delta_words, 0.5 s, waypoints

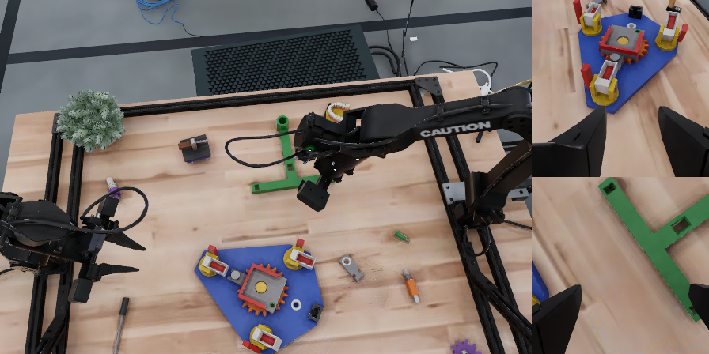R 84 782 346, -37 93 5, 44 13 89, 75. L -248 722 166, 80 59 -12, -14 -1 -99, 33. Camera 884, -1 91 41, 100 2 0

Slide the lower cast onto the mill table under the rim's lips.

R right 101 down 39 away 176 tipaway 14 cw 2 tipleft 16 close 1 L right 0 tipaway 0 open 1
